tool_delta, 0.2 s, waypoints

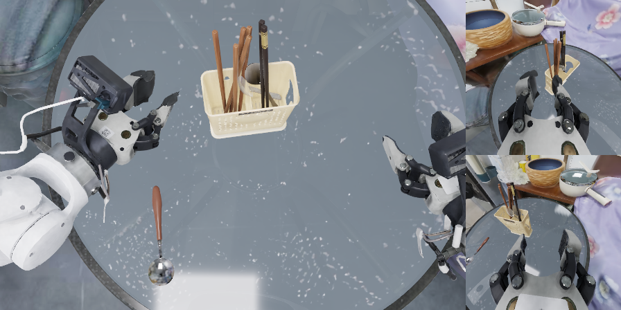R 236 688 192, -40 30 87, 91 1 42, 69. L -98 699 249, 61 29 74, 78 -4 -62, 27. Camera 943, 0 97 22, 100 0 0

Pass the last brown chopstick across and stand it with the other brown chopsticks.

R498501499500499500501 L497479474503499501541
